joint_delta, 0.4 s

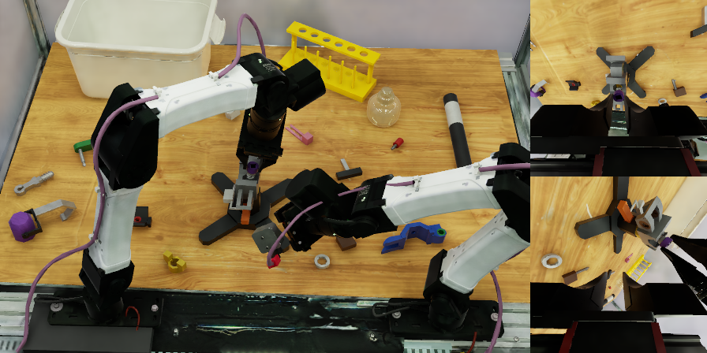R joints 73 70 34 -13 24 -69, 178 -51 112, 56 46 -69, 50 48 72, 27. L joints -54 106 97 -72 -23 -45, 244 44 161, 38 13 -91, -8 -98 -17, 21. Camera -668 0 1199, 64 2 -77, 3 -100 0

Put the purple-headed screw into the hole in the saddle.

R502500502500499502500 L499497493498486506479
